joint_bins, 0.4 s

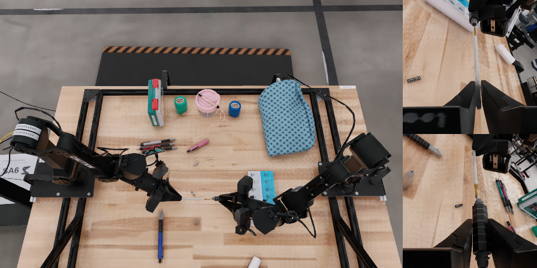R joints 31 107 39 35 47 -21, -87 -53 90, 35 86 -37, 74 -1 67, 13. L joints -6 94 19 52 14 -38, -82 93 93, -33 -86 -39, -77 1 64, 3. Camera -305 5 1044, 43 1 -90, 0 -100 -1

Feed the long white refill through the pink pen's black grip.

125 131 133 126 126 127 0 129 136 137 127 129 128 0
